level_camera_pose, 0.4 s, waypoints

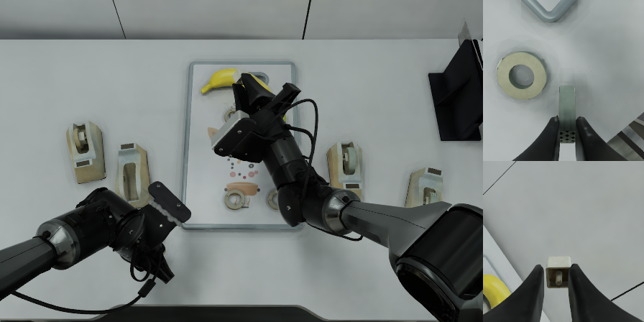R 5 671 436, -38 6 92, 57 -77 28, 17. L -156 809 193, 4 100 3, 70 -1 -71, 11. Camera 875, 0 91 41, 100 0 0
R501668359462506592557423528017 L461702298504600503570499429011

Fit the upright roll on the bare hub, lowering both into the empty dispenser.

R501668359462506592557423528000 L470683332542589519557490418000
